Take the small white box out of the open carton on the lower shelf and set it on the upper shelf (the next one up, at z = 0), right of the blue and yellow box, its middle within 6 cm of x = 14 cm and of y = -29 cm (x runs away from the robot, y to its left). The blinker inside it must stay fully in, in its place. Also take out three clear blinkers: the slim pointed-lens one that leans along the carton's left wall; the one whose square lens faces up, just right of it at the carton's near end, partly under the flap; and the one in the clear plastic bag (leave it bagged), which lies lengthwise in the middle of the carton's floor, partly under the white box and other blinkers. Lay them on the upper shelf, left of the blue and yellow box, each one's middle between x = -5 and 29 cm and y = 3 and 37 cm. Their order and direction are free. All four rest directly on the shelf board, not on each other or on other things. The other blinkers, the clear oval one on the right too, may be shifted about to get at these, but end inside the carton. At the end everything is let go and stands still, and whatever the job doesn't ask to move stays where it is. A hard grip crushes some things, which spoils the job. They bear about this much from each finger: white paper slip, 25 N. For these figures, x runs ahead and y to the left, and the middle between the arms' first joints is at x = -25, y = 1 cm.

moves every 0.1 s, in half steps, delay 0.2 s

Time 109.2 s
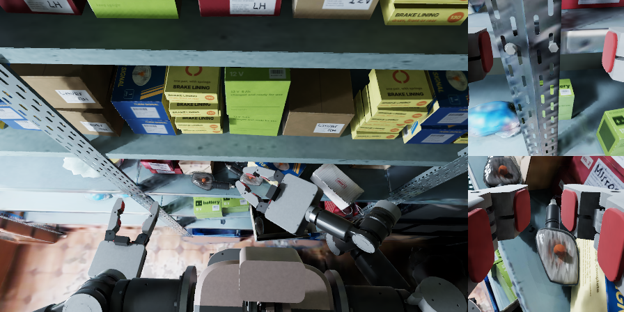C567 R503737328434551555550476583040e576743279 L412760312509529595599505489106e349705220

hold
hold
R500500500500500500508
R500500500500500500505
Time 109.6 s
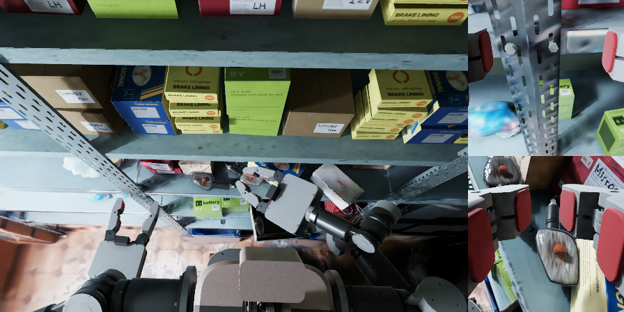C567 R503737328434551555550476583043e576743279 L412760312509529595599505489106e349705220

hold
R493506475484498505507
R486512450470496511513
R486516442466496512500
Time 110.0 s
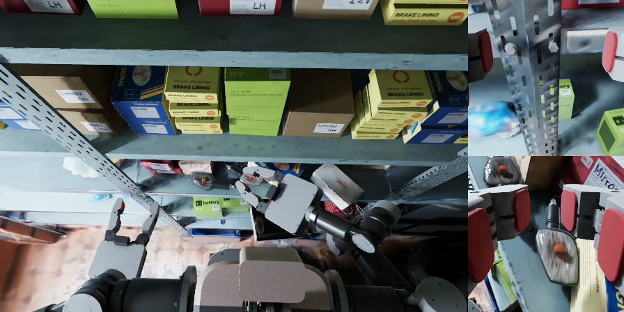C567 R503738327433553553551480584047e575743278 L412760312509529595599505489106e349705220

R493522444465498510500
R504534448467500506505
R514544450465502505506e511508501
R526558456464508500500e521518501
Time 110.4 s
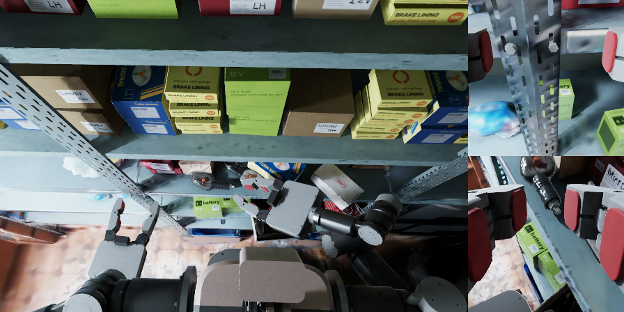C567 R501743315429559538550505587048e573742276 L412760312509529595599505489106e349705220

R538570464468510495500
R547580475472514494506
R555588482474518493500
R554590490477518490500e546546484
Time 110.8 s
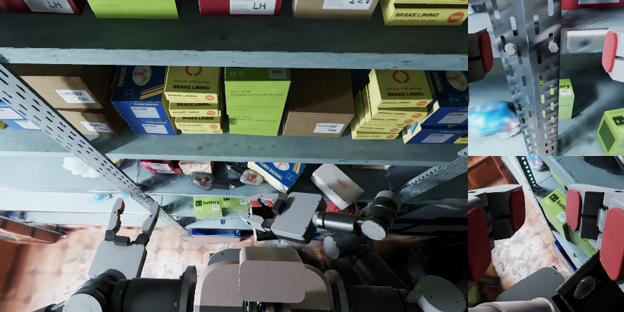C567 R510760305432569526557527578046e577748274 L412760312509529595599505489106e349705220

R554594497480520488500e553548483
R553598509484520487508
R548596512486522488500
R543598515486524488500
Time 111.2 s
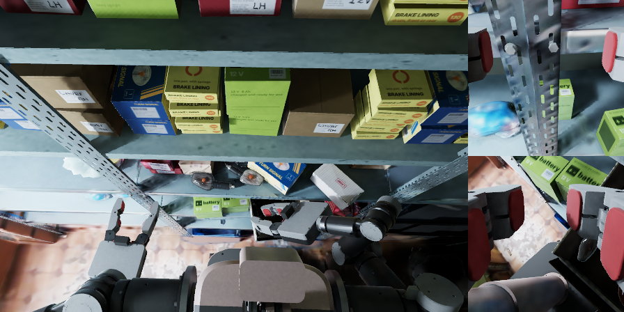C567 R520777305441577525569532565048e584756269 L412760312509529595599505489106e349705220

R539600520487524487500
R530598525488522489507
R524602527487524487500
R514596527488524489500
